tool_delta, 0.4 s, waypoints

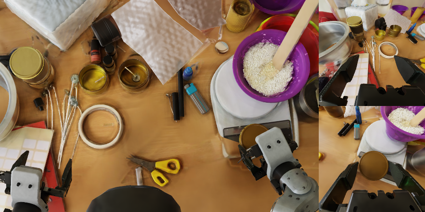R 207 899 116, -30 69 66, 89 -5 45, 69. L -219 844 70, 17 48 86, 98 1 -20, 81. Camera 954, 0 98 21, 100 0 0

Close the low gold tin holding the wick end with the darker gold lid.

R606375573527505449459 L500500500500500500499
